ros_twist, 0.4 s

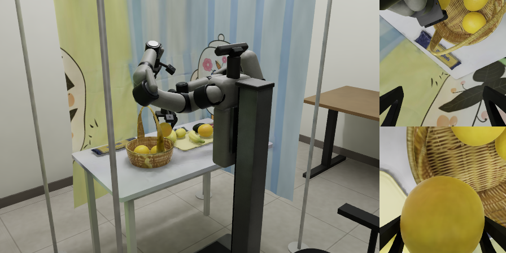R 386 93 143, 7 7 -99, 40 91 10, 74. L 360 190 421, 33 -1 -95, -64 73 -23, 89. Camera -1107 1167 826, 72 -60 -34, -64 -77 0

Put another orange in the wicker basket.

right_twist: {linear: {x: 0.017, y: 0.078, z: -0.012}, angular: {x: 0.02, y: -0.05, z: 0.11}}
right_gripper: {position: 0.067}
left_twist: {linear: {x: 0.000, y: 0.000, z: 0.000}, angular: {x: 0.00, y: 0.00, z: 0.00}}
left_gripper: {position: 0.089}
